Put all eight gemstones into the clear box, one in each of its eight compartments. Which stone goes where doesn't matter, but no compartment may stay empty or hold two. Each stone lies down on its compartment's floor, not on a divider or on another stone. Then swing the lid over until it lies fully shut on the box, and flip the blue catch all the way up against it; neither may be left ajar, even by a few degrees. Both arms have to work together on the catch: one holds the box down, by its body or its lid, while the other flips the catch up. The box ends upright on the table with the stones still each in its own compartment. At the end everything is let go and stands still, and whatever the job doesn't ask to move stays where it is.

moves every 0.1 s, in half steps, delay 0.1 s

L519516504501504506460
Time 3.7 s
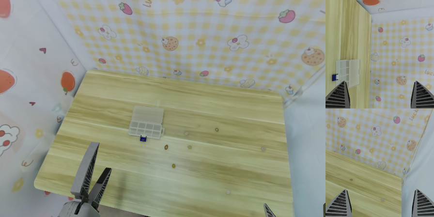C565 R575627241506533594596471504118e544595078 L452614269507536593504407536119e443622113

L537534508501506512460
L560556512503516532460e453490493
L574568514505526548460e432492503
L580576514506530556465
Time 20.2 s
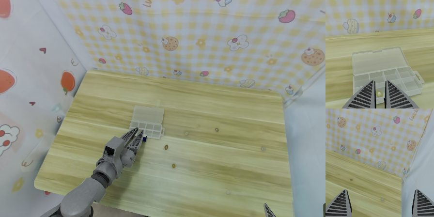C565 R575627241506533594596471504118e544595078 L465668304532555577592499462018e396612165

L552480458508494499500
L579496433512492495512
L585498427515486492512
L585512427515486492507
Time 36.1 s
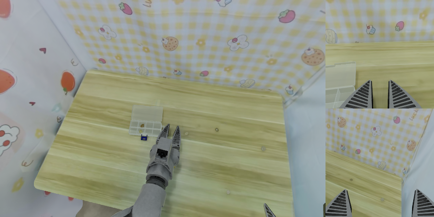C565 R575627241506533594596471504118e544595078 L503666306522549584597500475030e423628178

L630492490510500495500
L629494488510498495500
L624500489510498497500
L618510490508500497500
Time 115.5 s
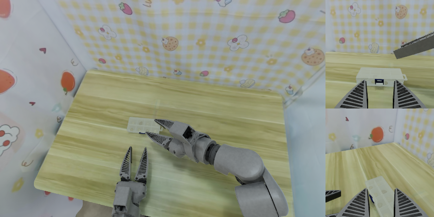C565 R480649301427550548555500584048e556627181 L466662283507523597600499493050e407619137

done
